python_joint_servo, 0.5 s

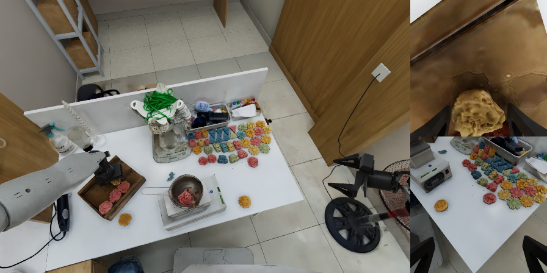R joints 31 -47 -13 101 -18 -3 60, 395 -386 295, 39 73 -56, 88 -47 1, 89. L joints 34 57 -78 -69 123 34 -34, 449 465 52, -1 0 -100, 41 -91 0, 57. Torso joints -49. Base. Head 0 60. Camera 160 59 956, 50 0 -87, 0 -100 0
right.servo_j([0.536, -0.820, -0.230, 1.766, -0.313, -0.051, 1.041])
right.gripper.move(0.089)
left.servo_j([0.586, 1.001, -1.360, -1.205, 2.141, 0.593, -0.585])
left.gripper.move(0.057)
torso.move(-0.049)
base.move(0.000, 0.000, 0.000)
head.move(0.000, 1.052)

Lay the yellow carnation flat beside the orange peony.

left.servo_j([0.586, 1.001, -1.360, -1.201, 2.141, 0.597, -0.585])
left.gripper.move(0.038)
head.move(0.000, 1.053)
